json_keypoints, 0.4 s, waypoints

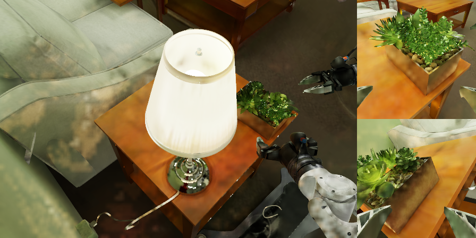R 430 -217 96, 56 77 -31, 65 -64 -42, 71. L 355 68 128, 69 -51 -52, -59 -81 1, 108. Camera 239 580 849, 43 -37 -82, -65 -76 0
{"right": {"points": [363.5, -309.7, 133.7, 400.8, -188.3, 115.2, 459.4, -246.3, 76.9]}, "left": {"points": [272.4, 128.6, 190.7, 317.5, 16.1, 129.3, 392.4, 119.4, 127.6]}}

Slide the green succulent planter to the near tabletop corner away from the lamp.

{"right": {"points": [365.4, -329.8, 142.3, 392.1, -197.0, 129.3, 474.5, -280.8, 77.6]}, "left": {"points": [272.6, 135.1, 188.6, 317.8, 23.2, 125.5, 392.7, 128.0, 124.7]}}
